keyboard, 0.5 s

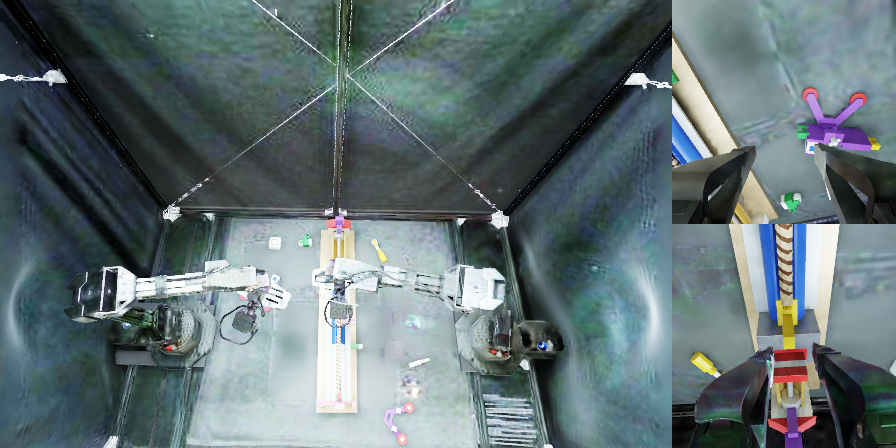R 32 1070 346, 1 99 14, -100 1 2, 28. L -161 1053 292, 6 100 5, -93 4 36, 50. Camera 1216, 2 89 45, 100 -2 0

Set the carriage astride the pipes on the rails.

L> a27 f31 w34 i3 e3
